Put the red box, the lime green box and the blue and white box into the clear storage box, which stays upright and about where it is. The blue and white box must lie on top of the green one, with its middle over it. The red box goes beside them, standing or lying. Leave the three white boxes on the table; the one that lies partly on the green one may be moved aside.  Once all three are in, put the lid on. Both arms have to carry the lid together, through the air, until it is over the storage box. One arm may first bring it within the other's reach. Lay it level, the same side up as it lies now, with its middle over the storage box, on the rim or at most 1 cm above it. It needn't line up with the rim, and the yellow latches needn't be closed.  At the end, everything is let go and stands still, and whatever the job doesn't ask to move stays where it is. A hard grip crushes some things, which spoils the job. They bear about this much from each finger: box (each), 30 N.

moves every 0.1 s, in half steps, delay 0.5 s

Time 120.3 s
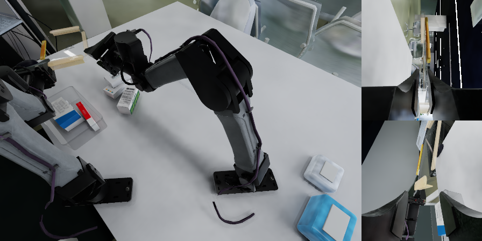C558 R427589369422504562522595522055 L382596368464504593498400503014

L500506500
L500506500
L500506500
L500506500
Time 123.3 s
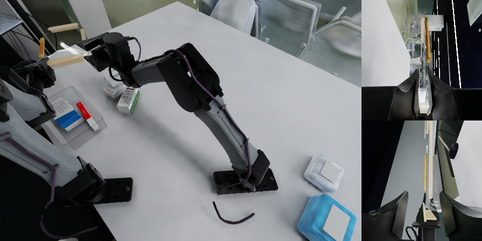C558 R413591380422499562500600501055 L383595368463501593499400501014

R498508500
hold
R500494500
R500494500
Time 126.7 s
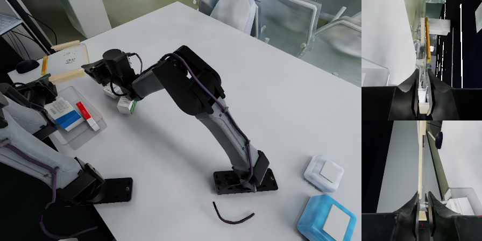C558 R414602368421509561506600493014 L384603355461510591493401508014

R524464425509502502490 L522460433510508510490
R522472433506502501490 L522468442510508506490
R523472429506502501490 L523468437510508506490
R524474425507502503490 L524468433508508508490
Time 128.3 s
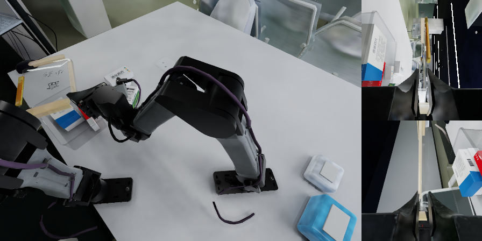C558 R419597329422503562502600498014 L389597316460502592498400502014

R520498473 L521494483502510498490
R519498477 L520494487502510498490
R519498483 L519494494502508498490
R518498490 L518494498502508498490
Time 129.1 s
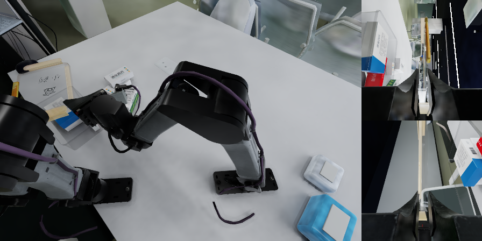C558 R419596322422501562501600499014 L390596309460501592499400501014

R503502495 L504498499
R502504498
R500504500
R500506500
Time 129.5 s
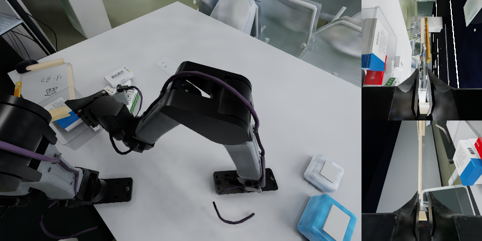C558 R421595322423502563501600499014 L391596309462501593499400501014

R498506498
R497506497
R497506497
R497506497
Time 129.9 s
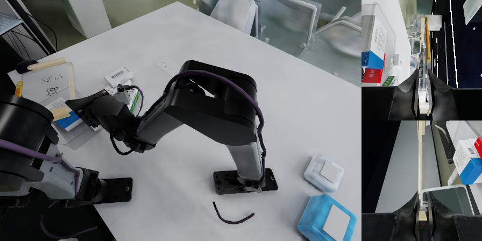C558 R422595321423502563502600499014 L392596309463501593498400500014

R497506497
R497506497
R498506498 L500498500500500502537
R498506498 L500498500500500502537
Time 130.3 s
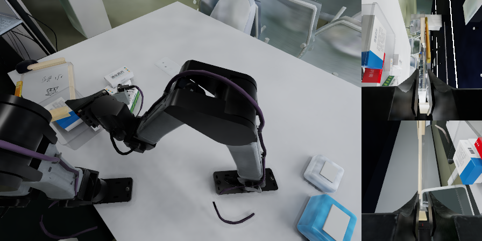C558 R422595321423502563502600499014 L392596309464501593498400500014

R500504498 L500500500500498500529
R500492502499502506490 L496502499
R501486504500504508490 L496504499501496494500
R501486506500504508490 L494504499501496494500
R501486506500504508490 L496504499501496494500
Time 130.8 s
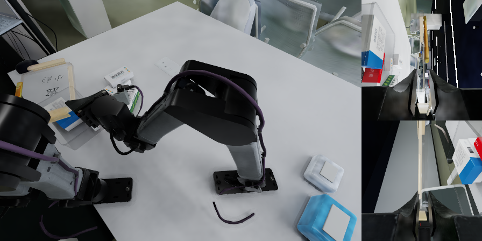C558 R422596321422504562505600500014 L392595309465500594499400500034

R501486506500504508490 L481504490501496494500
R501488506499504506490 L469504482501496494500
R501490504499504506490 L445502467
R501494504 L427494459
R501496504 L422480456
R501500506 L427470457499506506500
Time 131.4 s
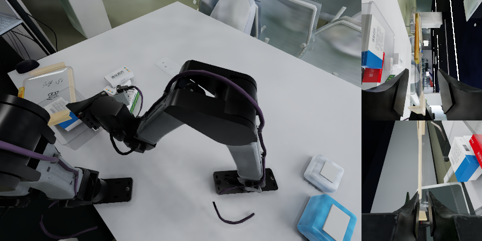C558 R422597320421505561506600499014 L393595309465500594501400500050

R501502506 L448472469499508506500
R505516497 L450472470500508500500
R510528490 L448472471501506494500
R511534487 L448474471500506492500
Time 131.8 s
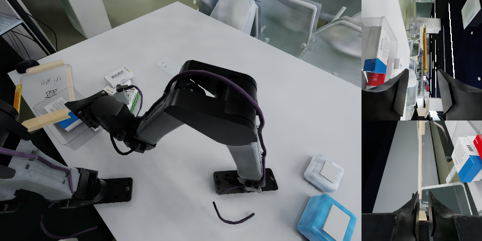C558 R422596320421503561504600500014 L385596305461501592495400499050

R515560476 L465486479502504491500
R520574469 L486504491502504489500
R516564472 L497510495502504491500
R515558476 L499506496501504494500
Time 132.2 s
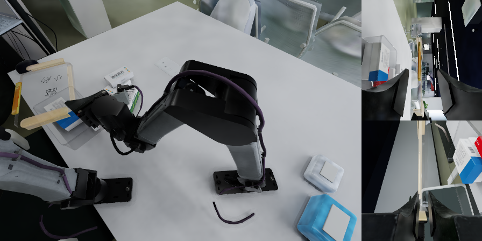C558 R422595321422502563502600500014 L373590299462499592502400500050

R512542481 L497504497
R512542481 L497504495
R509538484 L495502495
R506534488 L495502497
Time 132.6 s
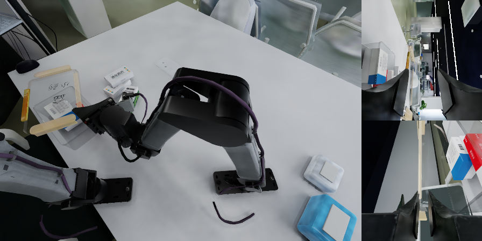C558 R425603318422503563504600499014 L368587296462500593501400500050

R503528493
R503532493
R503536493
R501532494
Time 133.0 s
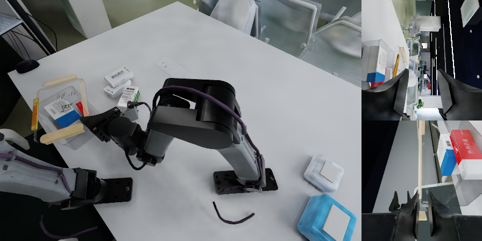C558 R427609315422503563503600500014 L368588296463500593498400499050

R501528494
R501528494
R501532494
R501530494
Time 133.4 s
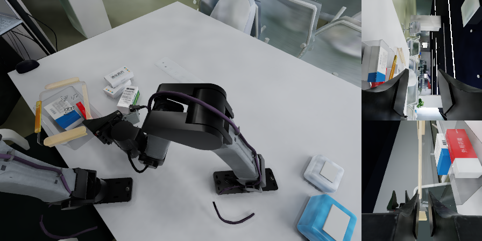C558 R428612315423502563502600500014 L368588296464500593498400500050

R499524494
R499516494
R499512494
R499514494
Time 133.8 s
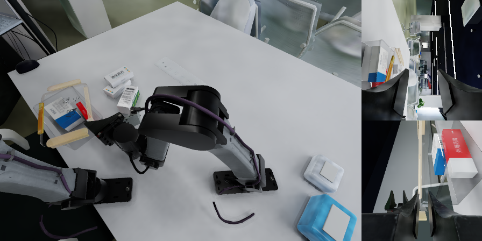C558 R428615315423502563502600500014 L368588296464500593498400500050

R499514494
R499514494
R499512494
R499506496
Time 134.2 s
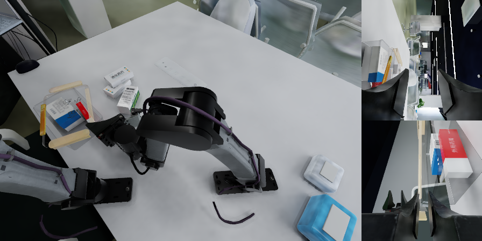C558 R428616315423502563502600500014 L368588296464500593498400500050

hold
hold
hold
R500502500500498498540
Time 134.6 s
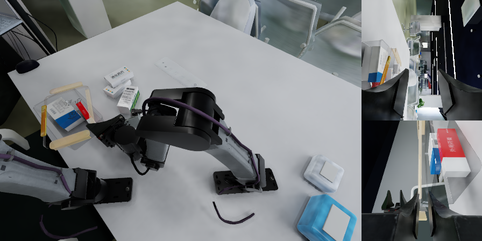C558 R428617314423502563503600500014 L368588296464500593498400500050

R500502500500498498540
R500502500500498498540
R500504500500500498526
R500504500500500498521
R500504500500500498510
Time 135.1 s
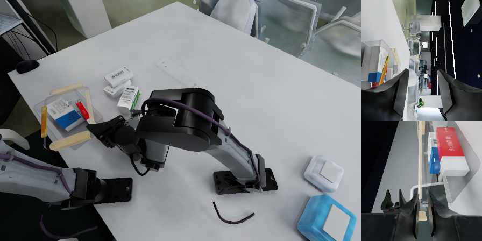C558 R428618314422503563503600500018 L368588296464500593498400500050

hold
hold
hold
R510500491
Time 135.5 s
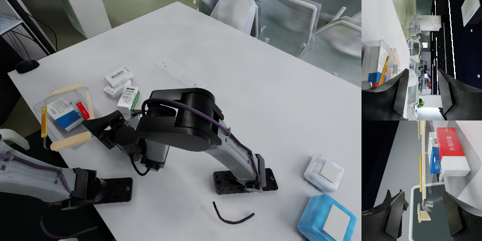C558 R428618314422502563502600500072 L368588296464500593498400500050

R521496483
R536496471
R545482463498500500500
R549462462
R549448464500504510500
R547430471501506512500
R544418476503506512500
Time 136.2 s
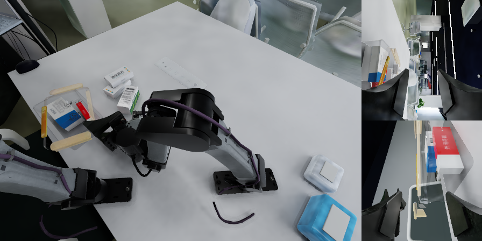C558 R430621312422506562506600499077 L368588296464500593498400500050

R539398481504506516500
R533394484505506513500
R523432493504506507500
R515470501502506500500
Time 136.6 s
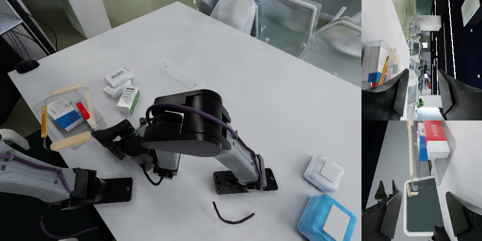C558 R437622306421510560511599498077 L368588296464500593498400500050

R510504506503506493500
R509510504502506491500
R509506504503504493500
R507506505501504494500
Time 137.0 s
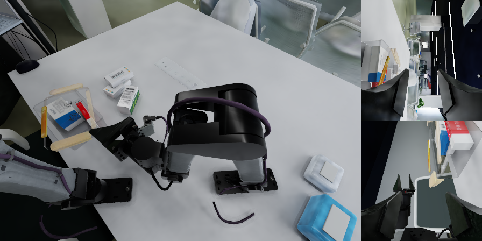C558 R443607300420502560501600499077 L368588296464500593498400500050

R507502503501504494500
R502496502
R502492502
R500496500
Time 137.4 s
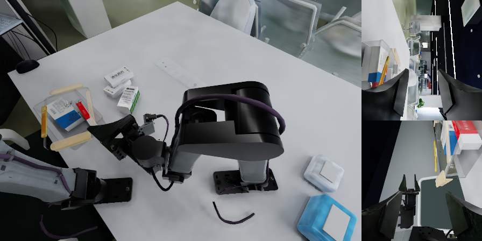C558 R443605300421501561500600499077 L368588296464500593498400500050

hold
hold
hold
hold
